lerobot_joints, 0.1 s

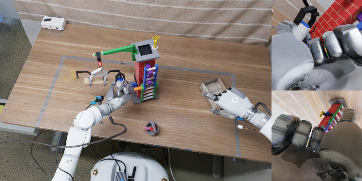R joints -75 -66 31 -93 -39 63 -3, 464 -321 278, 48 26 -84, -63 -56 -53, 59, tips -56 -129 236, -53 -199 236, -20 -143 134, 1 -143 131, 21 -149 124. L joints 65 7 12 -123 -158 -22 42, 574 79 182, 98 17 12, 17 -98 -7, 36, tips -67 143 220, -67 189 220, -32 149 122, -11 151 120, 9 156 112. Camera 32 -62 1116, 47 6 -88, 12 -99 0
{"right_j1.pos": -74.8, "right_j2.pos": -66.0, "right_j3.pos": 30.9, "right_j4.pos": -92.6, "right_j5.pos": -39.0, "right_j6.pos": 63.4, "right_j7.pos": -2.7, "right_grip.pos": 62, "right_thumb_x.pos": -56.5, "right_thumb_y.pos": -128.5, "right_thumb_z.pos": 235.6, "right_index_x.pos": -53.0, "right_index_y.pos": -199.0, "right_index_z.pos": 235.7, "right_middle_x.pos": -20.0, "right_middle_y.pos": -142.6, "right_middle_z.pos": 134.4, "right_ring_x.pos": 1.0, "right_ring_y.pos": -143.4, "right_ring_z.pos": 131.3, "right_little_x.pos": 20.7, "right_little_y.pos": -148.9, "right_little_z.pos": 123.7, "left_j1.pos": 65.1, "left_j2.pos": 7.4, "left_j3.pos": 11.6, "left_j4.pos": -123.3, "left_j5.pos": -157.9, "left_j6.pos": -22.1, "left_j7.pos": 42.4, "left_grip.pos": 38, "left_thumb_x.pos": -67.0, "left_thumb_y.pos": 142.8, "left_thumb_z.pos": 219.5, "left_index_x.pos": -66.8, "left_index_y.pos": 189.3, "left_index_z.pos": 220.2, "left_middle_x.pos": -31.6, "left_middle_y.pos": 148.8, "left_middle_z.pos": 122.2, "left_ring_x.pos": -10.7, "left_ring_y.pos": 150.9, "left_ring_z.pos": 119.9, "left_little_x.pos": 9.0, "left_little_y.pos": 156.3, "left_little_z.pos": 112.5}

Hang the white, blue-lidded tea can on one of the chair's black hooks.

{"right_j1.pos": -77.4, "right_j2.pos": -66.9, "right_j3.pos": 31.9, "right_j4.pos": -92.0, "right_j5.pos": -38.3, "right_j6.pos": 62.1, "right_j7.pos": -3.8, "right_grip.pos": 65, "right_thumb_x.pos": -56.5, "right_thumb_y.pos": -128.6, "right_thumb_z.pos": 235.6, "right_index_x.pos": -52.9, "right_index_y.pos": -198.7, "right_index_z.pos": 235.7, "right_middle_x.pos": -20.0, "right_middle_y.pos": -142.5, "right_middle_z.pos": 134.6, "right_ring_x.pos": 1.0, "right_ring_y.pos": -143.4, "right_ring_z.pos": 131.3, "right_little_x.pos": 20.7, "right_little_y.pos": -148.9, "right_little_z.pos": 123.7, "left_j1.pos": 66.7, "left_j2.pos": 6.9, "left_j3.pos": 9.9, "left_j4.pos": -120.7, "left_j5.pos": -157.9, "left_j6.pos": -15.9, "left_j7.pos": 41.7, "left_grip.pos": 0, "left_thumb_x.pos": -66.9, "left_thumb_y.pos": 142.8, "left_thumb_z.pos": 219.5, "left_index_x.pos": -66.7, "left_index_y.pos": 189.3, "left_index_z.pos": 220.2, "left_middle_x.pos": -31.6, "left_middle_y.pos": 148.8, "left_middle_z.pos": 122.2, "left_ring_x.pos": -10.8, "left_ring_y.pos": 150.9, "left_ring_z.pos": 119.9, "left_little_x.pos": 9.0, "left_little_y.pos": 156.3, "left_little_z.pos": 112.5}
